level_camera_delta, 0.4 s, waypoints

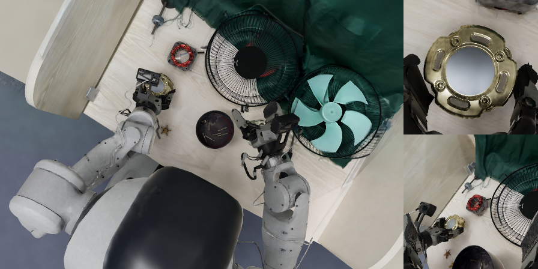R 131 1105 128, -34 15 93, 82 52 22, 119. L -142 1349 212, 18 71 68, 97 1 -25, 94. Camera 1387, 0 100 4, 100 0 0

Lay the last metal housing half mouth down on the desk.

R500500500500500500501 L496511501500500500459
